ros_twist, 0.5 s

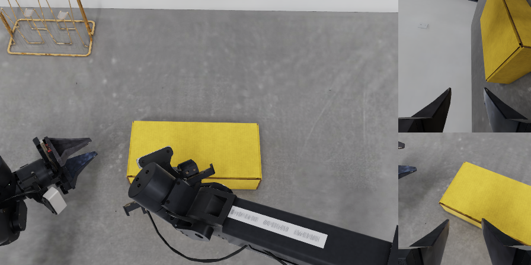R 262 63 151, 60 30 -74, 44 -90 -1, 44. L 324 217 143, 59 -80 -10, -19 -2 -98, 43. Camera 1 -3 853, 45 -1 -89, 1 -100 1

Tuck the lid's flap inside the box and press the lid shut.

finished: true
